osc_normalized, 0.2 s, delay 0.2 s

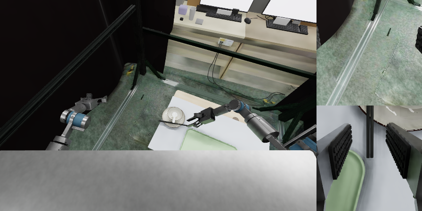R 447 -230 85, 9 49 -87, 98 -17 0, 36. L 578 391 227, 74 1 -67, 0 -100 0, 92. Base. Camera 54 -1 1002, 51 -1 -86, 0 -100 1

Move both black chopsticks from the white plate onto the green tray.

[-0.002, -0.008, -0.079, 0.000, 0.000, 0.000, 0.36, 0.000, 0.000, 0.000, 0.000, 0.000, 0.000, -0.98, 0.000, 0.000, 0.000]
